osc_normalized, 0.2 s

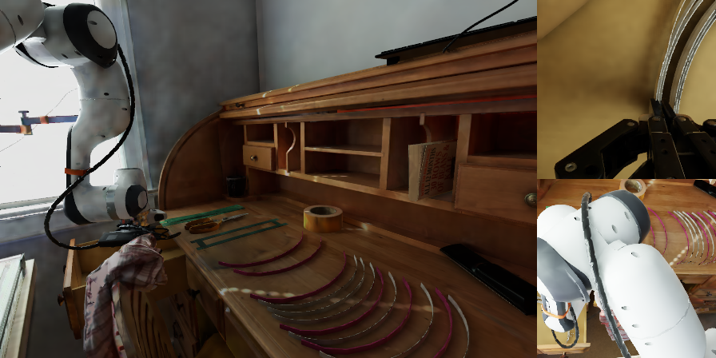R 339 295 -139, 0 -1 -100, -78 63 0, 5. Camera 195 -562 316, 60 77 -20, 79 -62 -4

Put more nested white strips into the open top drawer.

[-0.001, 0.000, 0.003, 0.007, 0.006, 0.003, 0.49]
